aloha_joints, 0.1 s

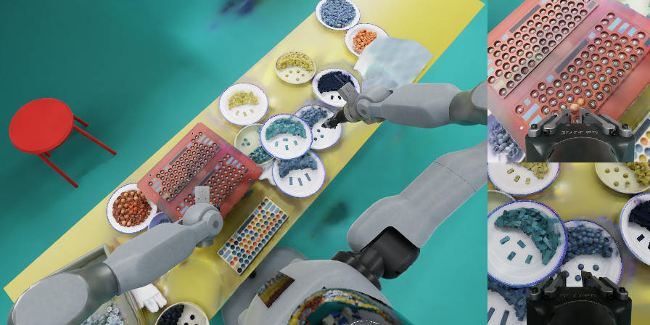R joints -73 -28 -13 104 108 -20 -6, 336 -571 123, 34 -1 -94, -4 -100 0, 24. L joints -39 -72 100 -114 -142 17 -44, 400 -26 118, 30 -17 -94, -64 -77 -7, 14. Camera 154 26 1148, 25 -24 -94, -68 -73 0
[-0.687, -1.250, 1.738, -1.987, -2.484, 0.289, -0.761, 0.14, -1.272, -0.483, -0.220, 1.807, 1.886, -0.347, -0.100, 0.24]

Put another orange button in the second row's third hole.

[-0.685, -1.250, 1.736, -1.988, -2.484, 0.289, -0.763, 0.00, -1.325, -0.378, -0.215, 1.680, 1.840, -0.333, -0.113, 0.24]
